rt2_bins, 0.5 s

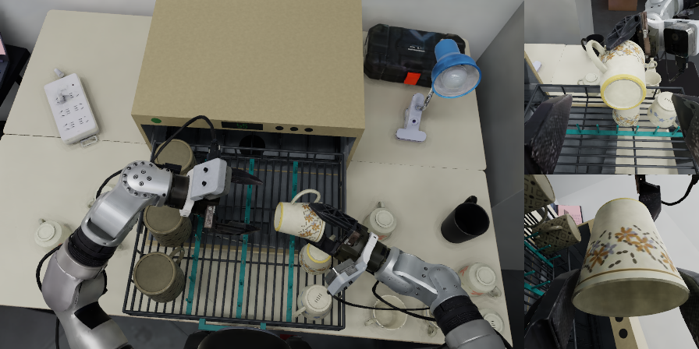R 299 -82 275, 42 90 10, 26 -22 94, 64. L 298 8 326, 0 -94 -35, -100 -1 1, 71. Camera 78 -20 958, 40 3 -92, 7 -100 0

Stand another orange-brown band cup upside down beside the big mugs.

0 128 135 135 140 131 128 105 128 128 128 128 128 128 38
